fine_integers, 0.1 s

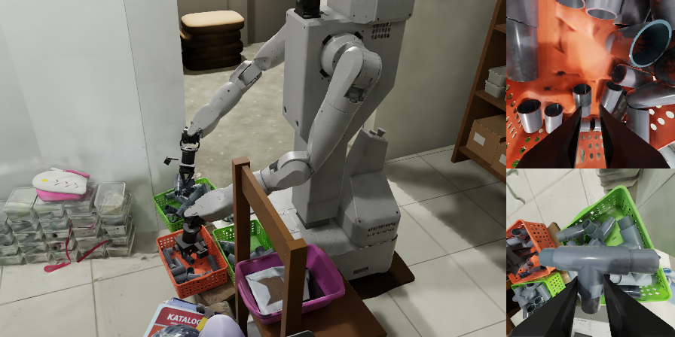R 533 -235 187, 24 24 -94, -25 -92 -30, 38. L 608 79 50, 19 -7 -98, 90 41 15, 28. Base. Camera 788 1457 1411, -27 -78 -56, -95 32 0
53259,-23512,18670,-28217,4115,-2917,3764,60784,7905,4988,16035,24670,678,2790,0,0,0

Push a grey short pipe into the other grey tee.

53261,-23514,18670,-28218,4113,-2919,0,60495,8193,6191,15931,24696,742,4219,-1,0,4
